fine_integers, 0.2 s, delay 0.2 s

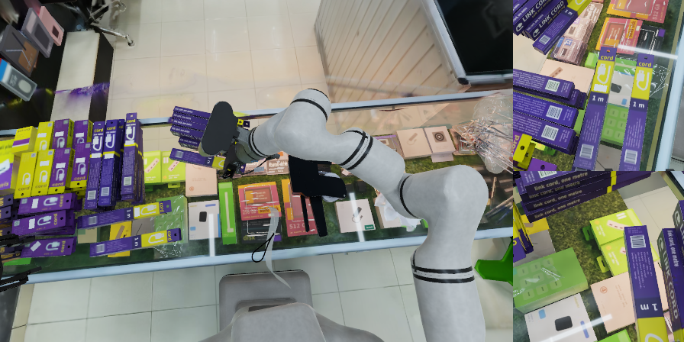R 420 88 69, 16 44 -88, 94 -33 1, 45. L 230 436 190, 24 -36 -90, -95 -29 -14, 50. Camera 195 27 660, 32 -3 -95, -9 -100 0
42048,8766,6913,-22919,-16269,-5734,4521,22995,43620,19043,23298,-17864,6355,4968

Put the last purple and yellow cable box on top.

42988,8989,3603,-22575,-16590,-5555,4564,22992,43643,19075,23313,-17858,6358,5016
